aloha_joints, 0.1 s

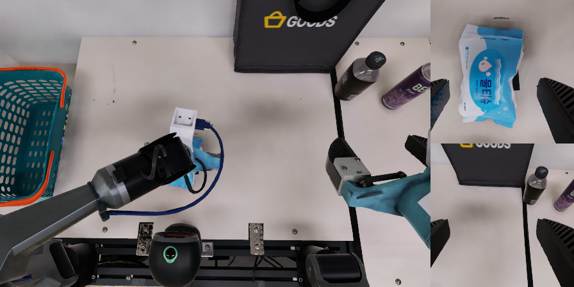R joints 1 41 -68 -1 72 0, 201 -282 467, 76 1 -65, 4 -100 3, 94. L joints -57 98 -71 14 62 -53, 238 31 224, 24 3 -97, -13 -99 -6, 94. Camera 99 -49 827, 28 1 -96, 1 -100 -1
[-0.994, 1.715, -1.247, 0.242, 1.086, -0.931, 1.00, 0.014, 0.708, -1.180, -0.012, 1.257, 0.001, 1.00]

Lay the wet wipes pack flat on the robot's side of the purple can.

[-1.017, 1.631, -1.241, 0.269, 1.124, -0.965, 1.00, 0.014, 0.708, -1.180, -0.012, 1.257, 0.001, 1.00]
